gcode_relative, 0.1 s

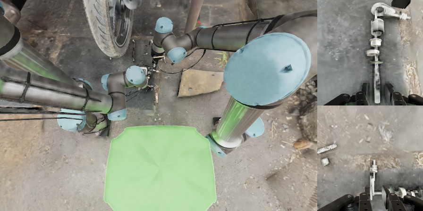R 407 57 83, 3 20 -98, -99 13 0, 25. L 258 106 36, 26 -3 -97, -9 -100 1, 34. Camera -103 1 769, 31 2 -95, 3 -100 -1

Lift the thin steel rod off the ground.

T1 G91 G1 X0.0 Y0.0 Z0.0 A0.0 B0.0 C0.0 S24.7
T2 G91 G1 X0.0 Y0.0 Z-1.0 A0.0 B0.0 C0.0 S33.8
